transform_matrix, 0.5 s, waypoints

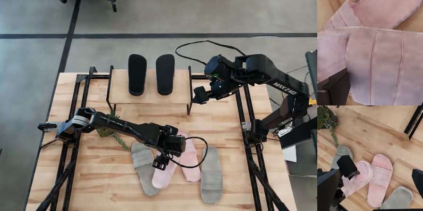R 57 -151 343, 5 45 -89, 42 -82 -39, 79. L -93 -34 117, 0 -32 -95, -93 34 -11, 60. Camera -303 15 1047, 43 0 -90, 0 -100 0
right matrix: 0.905 0.422 0.054 0.057 0.354 -0.818 0.454 -0.151 0.235 -0.392 -0.889 0.343; gripper: 0.079
left matrix: -0.362 -0.932 -0.005 -0.093 -0.882 0.344 -0.323 -0.034 0.303 -0.112 -0.946 0.117; gripper: 0.060

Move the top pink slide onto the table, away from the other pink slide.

right matrix: 0.904 0.423 0.055 0.056 0.355 -0.817 0.455 -0.151 0.237 -0.392 -0.889 0.343; gripper: 0.080
left matrix: -0.361 -0.932 -0.005 -0.093 -0.881 0.343 -0.326 -0.033 0.306 -0.113 -0.945 0.155; gripper: 0.035
